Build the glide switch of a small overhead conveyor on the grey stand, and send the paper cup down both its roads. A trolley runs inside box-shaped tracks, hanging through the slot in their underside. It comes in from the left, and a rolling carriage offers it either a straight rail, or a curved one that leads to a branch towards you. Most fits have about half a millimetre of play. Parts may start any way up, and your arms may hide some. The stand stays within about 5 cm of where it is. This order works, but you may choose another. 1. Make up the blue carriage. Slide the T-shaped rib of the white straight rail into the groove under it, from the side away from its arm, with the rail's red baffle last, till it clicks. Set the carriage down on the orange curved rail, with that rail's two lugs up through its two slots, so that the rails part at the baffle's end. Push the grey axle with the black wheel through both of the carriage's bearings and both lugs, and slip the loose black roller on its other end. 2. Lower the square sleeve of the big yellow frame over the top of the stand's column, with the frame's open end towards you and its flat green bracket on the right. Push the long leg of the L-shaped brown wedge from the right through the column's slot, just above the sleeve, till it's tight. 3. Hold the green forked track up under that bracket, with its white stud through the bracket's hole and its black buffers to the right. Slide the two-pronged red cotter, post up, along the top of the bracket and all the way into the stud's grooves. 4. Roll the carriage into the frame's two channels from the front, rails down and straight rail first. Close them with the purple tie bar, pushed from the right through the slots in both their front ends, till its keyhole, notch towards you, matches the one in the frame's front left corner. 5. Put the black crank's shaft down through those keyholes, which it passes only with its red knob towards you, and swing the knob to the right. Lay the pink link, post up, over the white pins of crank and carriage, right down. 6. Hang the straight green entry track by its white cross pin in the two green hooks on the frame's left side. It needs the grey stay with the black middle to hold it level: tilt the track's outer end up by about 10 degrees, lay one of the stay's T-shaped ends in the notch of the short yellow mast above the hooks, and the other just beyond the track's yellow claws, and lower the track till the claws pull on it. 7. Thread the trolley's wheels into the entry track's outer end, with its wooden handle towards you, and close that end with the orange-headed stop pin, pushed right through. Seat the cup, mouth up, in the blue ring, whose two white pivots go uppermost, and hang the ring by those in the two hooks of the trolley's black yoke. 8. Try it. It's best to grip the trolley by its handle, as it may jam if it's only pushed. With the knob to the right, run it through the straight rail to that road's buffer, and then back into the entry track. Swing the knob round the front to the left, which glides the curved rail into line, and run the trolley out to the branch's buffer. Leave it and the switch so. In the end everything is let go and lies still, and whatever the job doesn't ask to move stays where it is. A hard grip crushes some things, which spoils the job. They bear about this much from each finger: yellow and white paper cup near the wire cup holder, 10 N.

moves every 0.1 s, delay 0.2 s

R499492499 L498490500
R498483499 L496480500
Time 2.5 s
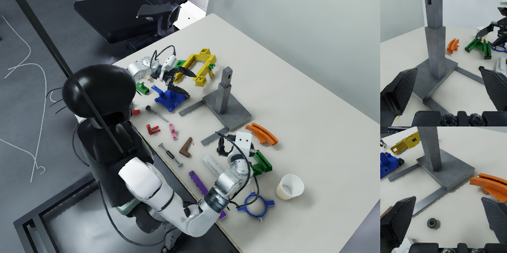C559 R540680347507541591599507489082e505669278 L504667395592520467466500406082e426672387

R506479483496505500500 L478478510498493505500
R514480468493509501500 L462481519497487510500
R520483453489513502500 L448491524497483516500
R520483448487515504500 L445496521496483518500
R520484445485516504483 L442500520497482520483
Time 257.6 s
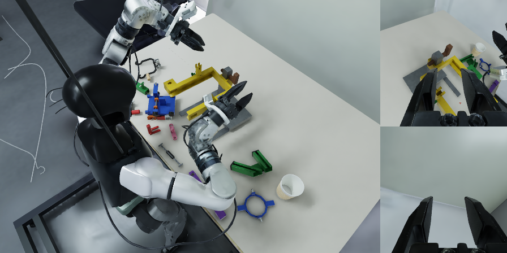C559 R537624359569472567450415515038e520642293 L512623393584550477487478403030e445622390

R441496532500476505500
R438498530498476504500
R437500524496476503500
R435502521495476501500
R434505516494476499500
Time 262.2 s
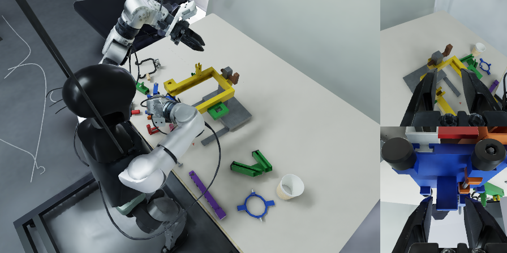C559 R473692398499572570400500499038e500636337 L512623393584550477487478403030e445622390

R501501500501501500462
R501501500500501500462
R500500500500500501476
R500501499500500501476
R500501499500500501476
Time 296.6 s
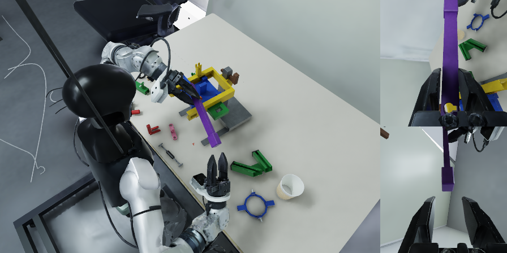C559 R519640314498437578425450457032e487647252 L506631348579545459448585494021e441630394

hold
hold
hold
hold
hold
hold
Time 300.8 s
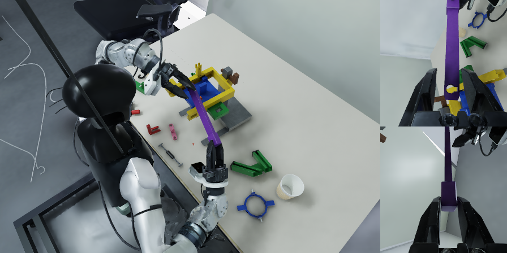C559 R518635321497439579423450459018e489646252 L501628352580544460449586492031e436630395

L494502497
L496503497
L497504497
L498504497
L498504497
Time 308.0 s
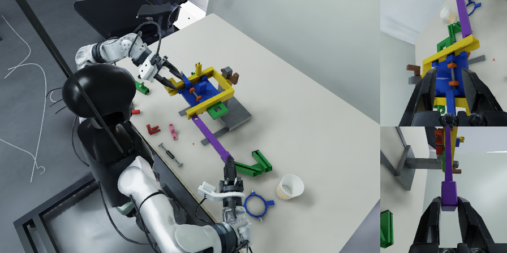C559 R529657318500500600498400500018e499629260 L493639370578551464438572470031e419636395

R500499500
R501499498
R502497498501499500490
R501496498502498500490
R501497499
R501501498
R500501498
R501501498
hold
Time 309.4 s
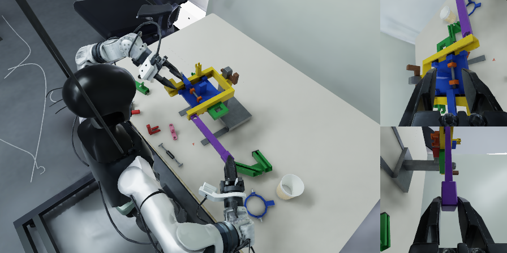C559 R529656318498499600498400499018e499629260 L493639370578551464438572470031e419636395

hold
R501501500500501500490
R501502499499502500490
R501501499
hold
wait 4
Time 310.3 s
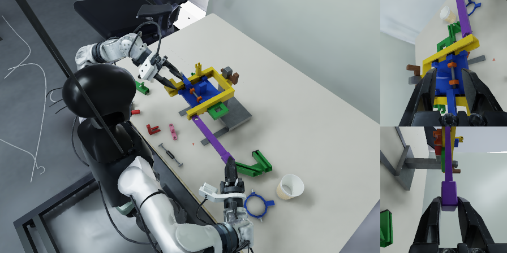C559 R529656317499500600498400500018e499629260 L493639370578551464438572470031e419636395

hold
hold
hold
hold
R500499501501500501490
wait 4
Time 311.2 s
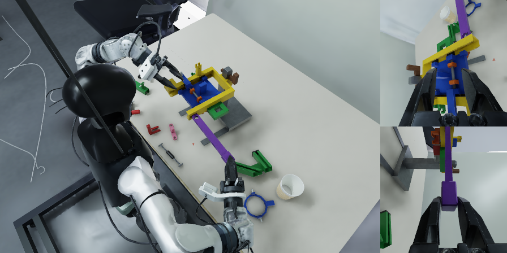C559 R530655318499499600499400499018e499629260 L493639370578551464438572469031e419636395

hold
R499501500
R498501501
R498501502
R498501502
R499500503
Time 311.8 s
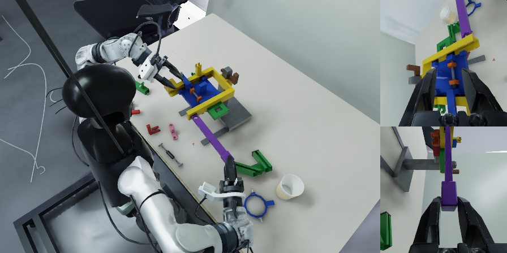C559 R529656318499498600499400498018e499629260 L493639370578551464438572469031e419636395

R498500503
R498499503
R498499504
R498499504
R498499505
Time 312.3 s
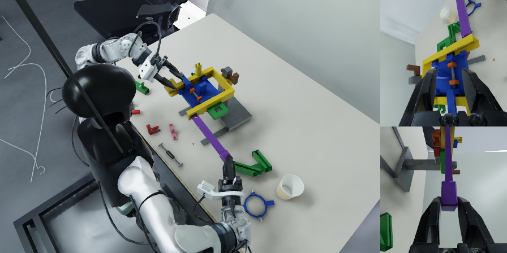C559 R528656319500499600500400499018e498629260 L493639370578551464438572469031e419636395

R498499506
R497499507
R496499507
R496499507
R496499508
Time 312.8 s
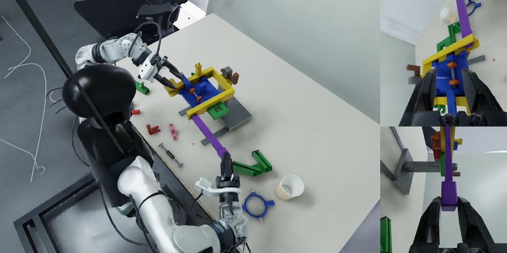C559 R527656321499499600500400499018e498629259 L493639370578551464438572469031e419636395

R496499507
R496498507
R496499507
R496498508
R496499508
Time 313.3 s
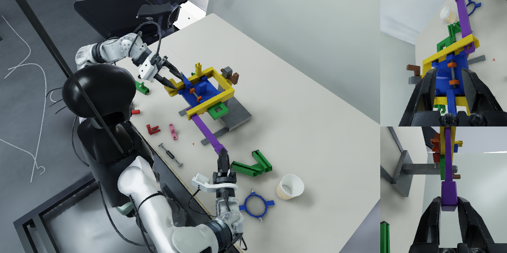C559 R525656324499499600500400499018e497630259 L493639370578551464438572469031e419636395

R496498508
R496499507
R496499507
R496499507
R496499507
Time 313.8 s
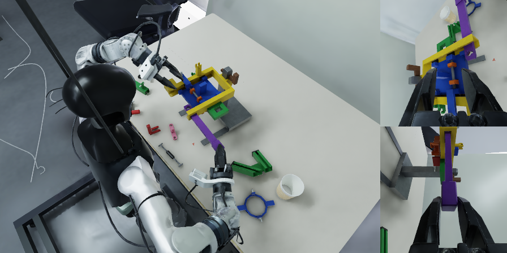C559 R523656328499499600499400499018e497630259 L493639370578551464438572469031e419636395

R496499507
R496499508
R496498508
R496499508
R496498507
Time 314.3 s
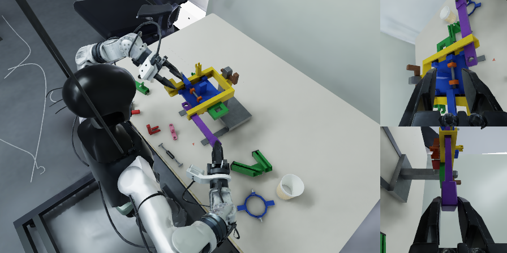C559 R521656331499499600500400499018e497629259 L493639370578551464438572469031e419636395

R496498508
R495498508
R495498508
R496498508
R496498508
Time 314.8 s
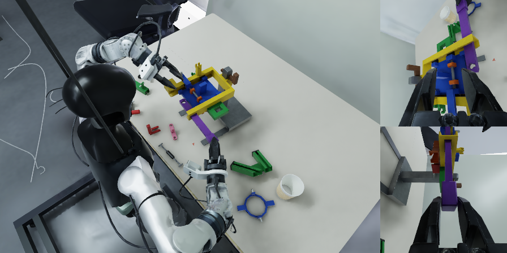C559 R519656333500499600500400499018e498629259 L493639370578551464438572469031e419636395

R496499508
R496499508
R495499508
R495499507
R496498507
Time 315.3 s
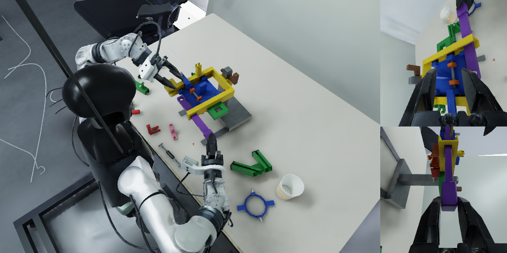C559 R517656337499499600499400499018e499629260 L493639370578551464438572469031e419636395

R496498507
R496499508
R495499508
R495499508
R495498507
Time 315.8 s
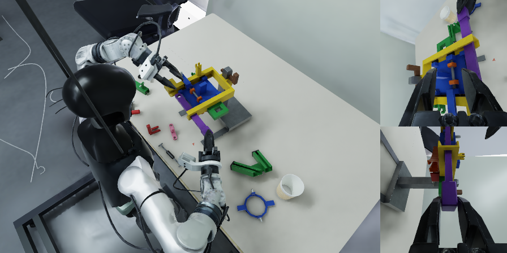C559 R515656340499499600499400499018e500629261 L493639370578551464438572469031e419636395

R496498507
R497498505
R499498503
R500498501
hold
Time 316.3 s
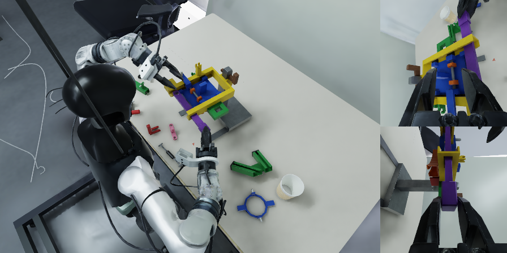C559 R513656342499499600500400499018e501628262 L493639370578551464438572469031e419636395

hold
hold
R499499501
R498500501
R498500502
R498500502
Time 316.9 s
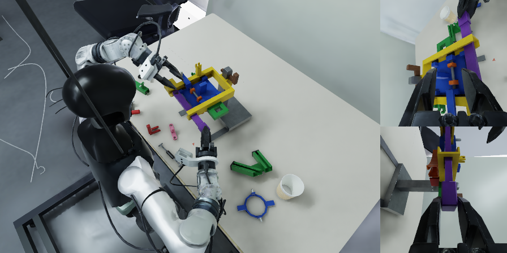C559 R513656342500499600499400499018e501628262 L493639370578551464438572469032e419636395

R497500503
R497500503
R497500503
R497500503
R497500504
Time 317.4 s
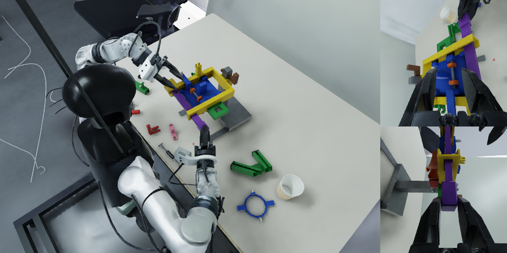C559 R512656344500499600498400499018e502628263 L493639370578551464438572469032e419636395

R497500505
R496499506
R496499507
R496499507
R496499507
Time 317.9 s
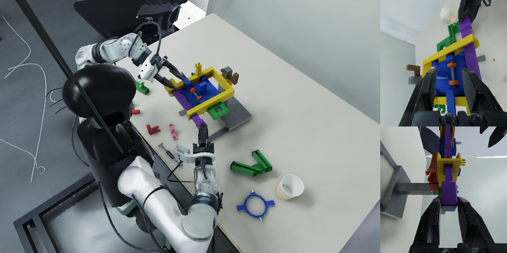C559 R511656346499499600499400499018e503627265 L493639370578551464438572469032e419636395

R496499507
R497499505
R498499504
R497499505
R496499507
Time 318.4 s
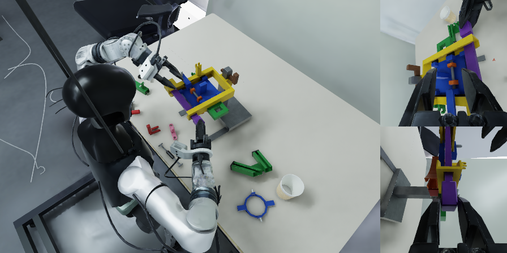C559 R509656349499499600499400499018e505627268 L493639370578551464438572469032e419636395

R496499507
R497498507
R498498505
R499498503
R500498501500501499490
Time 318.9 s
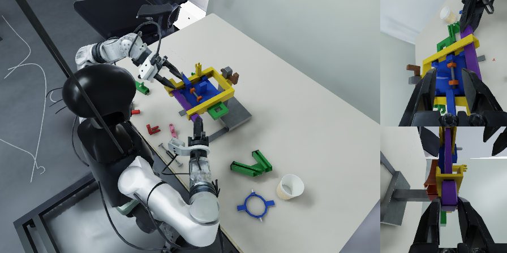C559 R507656351499499600500400499018e507626270 L493639370578551464438572469032e419636395

R500500500500500500490
hold
R500500499
hold
R498500499500499500514
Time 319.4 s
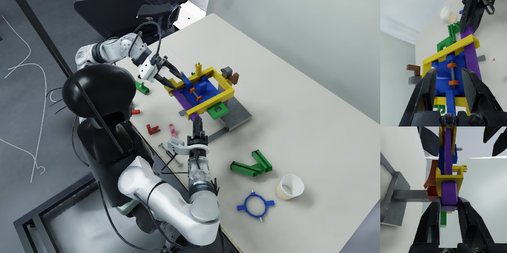C559 R507656351500499600500400499018e507626271 L493639370578551464438572469032e419636395

R498500500500499500512
R499500500500500499510
hold
hold
hold
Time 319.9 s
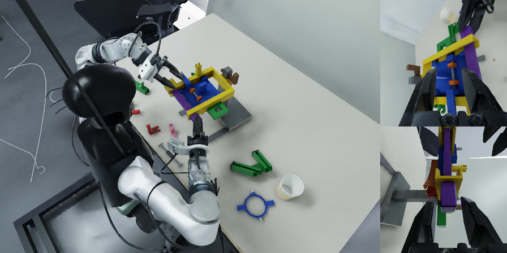C559 R508656351500499600500400499028e507626270 L493639370578551464438572469032e419636395

hold
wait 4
R501501496
R501501493
R502501487499499501500
R503503483
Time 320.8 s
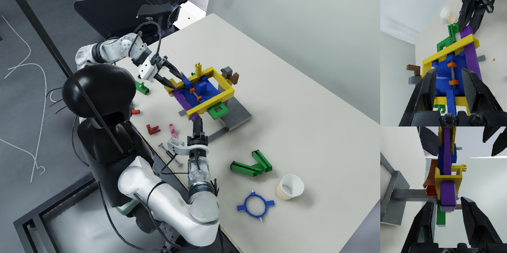C559 R508655350500498600499400498028e506626269 L493639370578551464438572469032e419636395

R503502482
R501502483
R502501489502496505500
R504502495505494510500
R507502502509492516472
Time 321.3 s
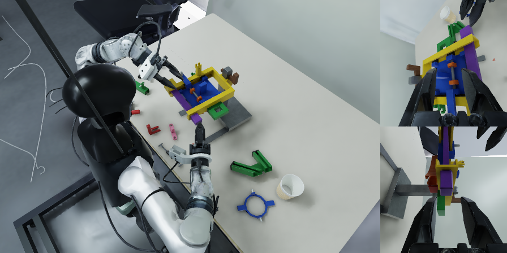C559 R509655343499497600501400497028e502628264 L493639370578551464438572469032e419636395

R512501503511494520472
R510500505508497515485
R507498505505500508500
R505497503503502503500
R503499501
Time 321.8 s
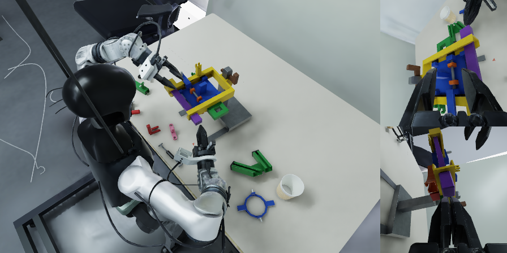C559 R510656345490485598521403488000e508626273 L493639370578551464438572469032e419636395

R504499500
R504499499
R503499500
R503500500
R503500500
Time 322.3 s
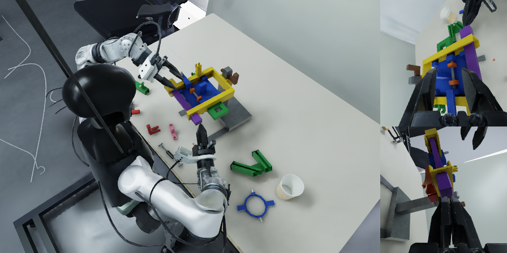C559 R510656346489485598522403487000e509626274 L493639370578551464438572469032e419636395

hold
hold
hold
hold
R498499502
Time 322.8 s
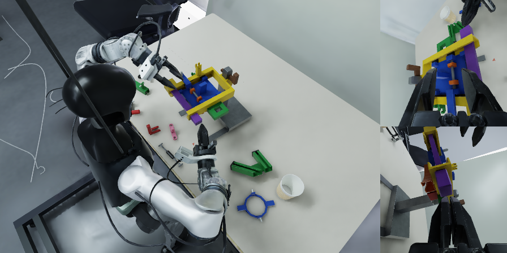C559 R511656346491484598522403487000e509626274 L493639370578551464438572469032e419636395

R496499504501500501500
R495499506
R494500507
R495499507
R496499505
R497498503
R497499502
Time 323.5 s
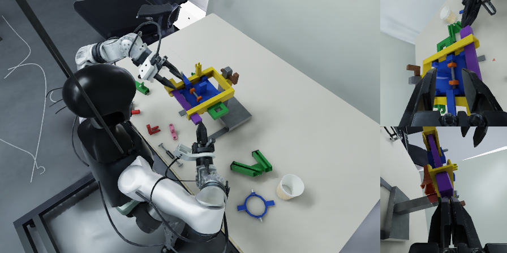C559 R510656348493484598522403486000e510626275 L493639370578551464438572469032e419636395

R497499501
R497499501
R497499501
R497499501
R498500501
hold
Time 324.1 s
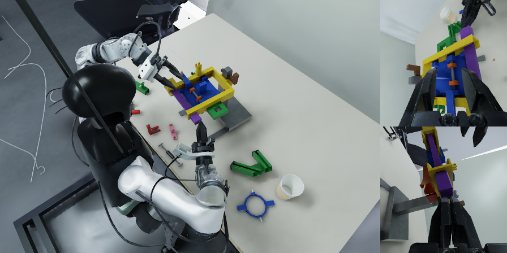C559 R509655348492484598522403486000e510626276 L493639370578551464438572469032e419636395

hold
hold
hold
R507501497498502500500
R515502494497505500500
R535506490491514502500
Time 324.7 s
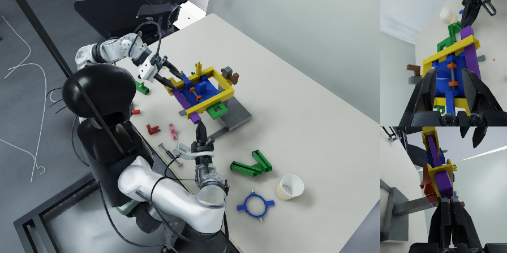C559 R509655348492484598522404486000e509626274 L493639370578551464438572469032e419636395

R553510487486523505500
R564512479484529510536
R564515473484529514536
R558514465486528520526
R554514460487527525506
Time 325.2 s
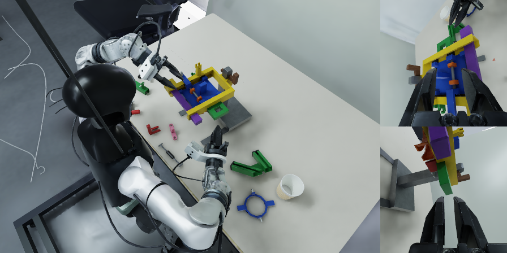C559 R528659342521503598528404497029e504627267 L493639370578551464438572469032e419636395

R541509458493523530500
R531509458496520534500
R516503461503514536500
R506500464508510537500
R495492468515504535500
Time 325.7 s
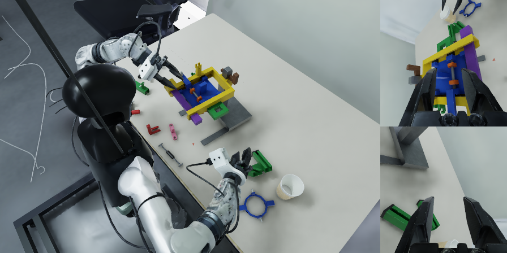C559 R544665324542531585567426494035e495631257 L493639370578551464438572469032e419636395

R489486471519500534500
R488481473524498531500
R490480472526498530500
R503492472525504531500
R515504470522509533500
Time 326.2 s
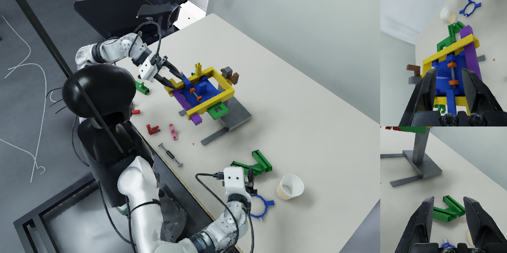C559 R539660312527525593594471481035e489635253 L493639370578551464438572469032e419636395

R528521474515514535500
R534533477510516537500
R533544483506517539500
R529547486504516540500e517521510
R520551490502514542500e515524510
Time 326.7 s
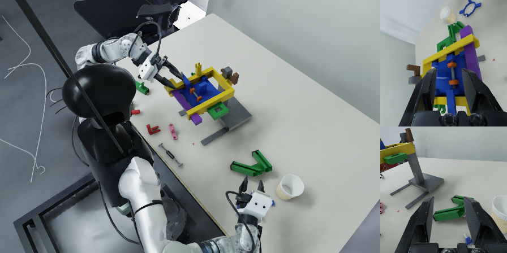C559 R549666304533515593590524464035e493640254 L493639370578551464438572469032e419636395

R514552494501512544500
R504551501499509544500
R499546507501508544500
R492538515502504543500
R487532520502501543500e518521524
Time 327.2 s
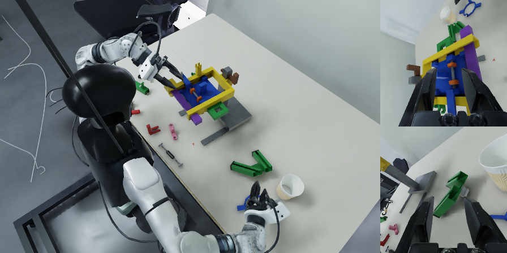C559 R556684307533529590556570457035e502649261 L493639370578551464438572469032e419636395

R488524518500500532500e513519521
R491520515498500521500
R497508507498501509500
R499503503499500504500
hold
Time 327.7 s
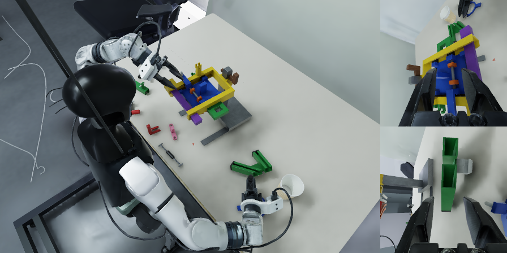C559 R552693316519537591522588459035e507656269 L493639370578551464438572469032e419636395

hold
hold
hold
hold
hold
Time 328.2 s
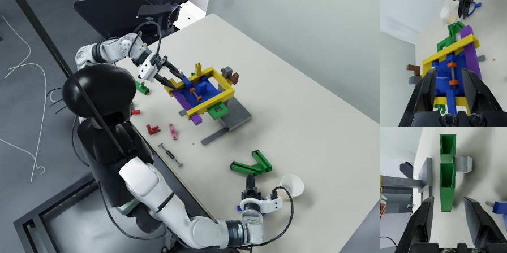C559 R552694316519538590521588458035e508657270 L493639370578551464438572469032e419636395

hold
R503501506
R504503511500501499500
R503505510
R502505508
R502503509
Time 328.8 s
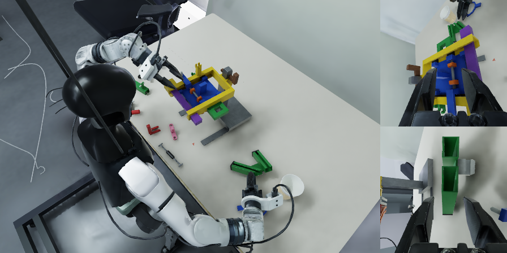C559 R553695318519539590521588458035e509657271 L493639370578551464438572469032e419636395

R502503510
R502505508
R501505507
R501505506
R501505506
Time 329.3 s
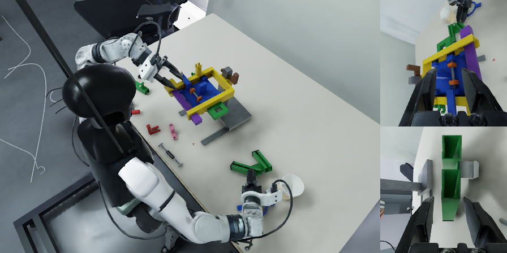C559 R554695322520538591521588459035e509659273 L493639370578551464438572469032e419636395

R501504504
R500503502e499506503
R499503501499500500465e498506501
R499501501499500500465
R500500500499500499479
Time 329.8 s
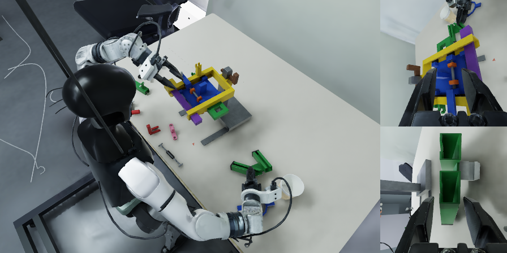C559 R554697323520538590521588458022e509660274 L493639370578551464438572469032e419636395

R500500501500500500480
R500500501500500500480
hold
hold
hold
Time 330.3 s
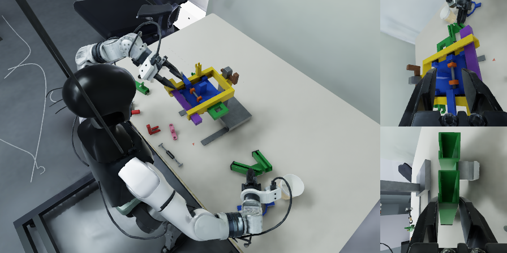C559 R554697323520539590521588457022e509661274 L493639370578551464438572469032e419636395

hold
R500496500 L505493502503498494508
R500491500 L511487504506496488508
R502475510502497493490 L516476506510494480505
R505460519505495486490 L519469505513493474500
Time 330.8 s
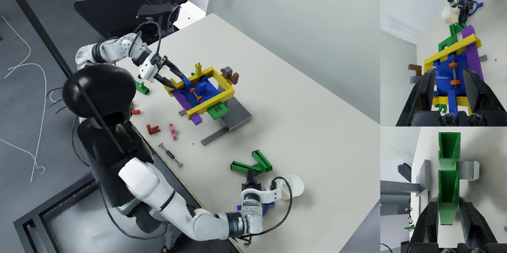C559 R554696323520540590521588456022e509660274 L495637371582547467443576469038e419636395

R507448529508493478490 L519463506514492470500
R507444532509493474490 L518461506514492469500
R504440533510493471490 L517459507513491469500
R502438532511494470490 L516460508513491470500
R498438530511494470490e503503507 L515463507513491471500
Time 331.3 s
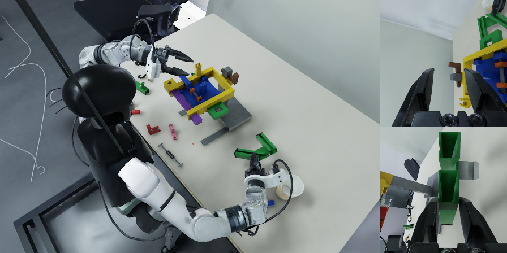C559 R556678335520526594549581467022e510659274 L504622375598513484483596479039e422637396

R495437528512495470490e504503509 L515465507513490472500
R490436524513495470490 L511473505510492478500
R486437520513496470490 L508481503508494485500
R479439521513496470490 L503489501505497492500
R475440521513496468490 L501494501503498496500
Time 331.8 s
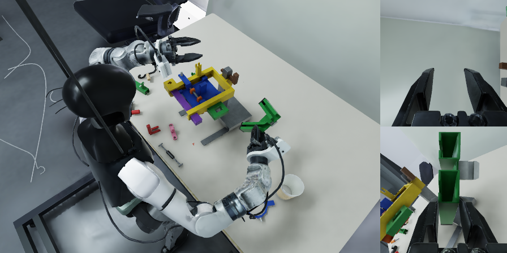C559 R553653347518502598581556484022e511660277 L510609377598480495520598493039e428639397

R467450526510499465490 L500496502
R462461531507502464490 L500497501
R454467532507504464490 L500497501
R451470529509505466490 L500497501
R448467520513505469490 L500497500
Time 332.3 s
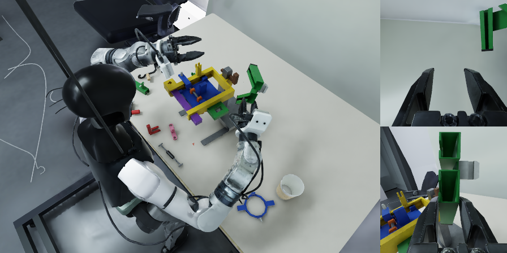C559 R540634359512483598599513490022e512662281 L510608377597477496523597496039e429639397

R446465513516504472490
R455469505515502479490
R464476501513500485490
R480486499508500492490
R490493500504500496490
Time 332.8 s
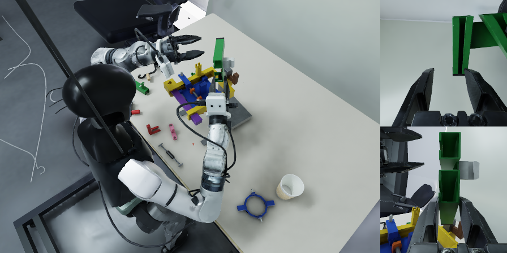C559 R519621365506461592597479485022e512665286 L510608377597476496524597496039e429639397

R497497500
R499498501
R499498500
R500498500
hold
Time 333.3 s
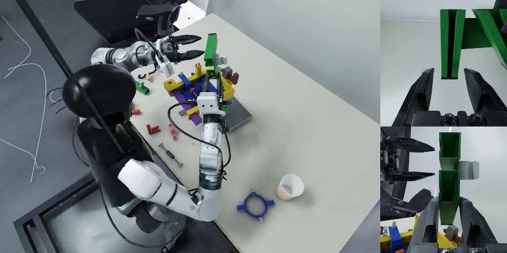C559 R517620365505459591596476484022e512666287 L511608377597476496524597496039e429639397

hold
hold
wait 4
L505499501499499500500
L510498502
L509499503498499500500
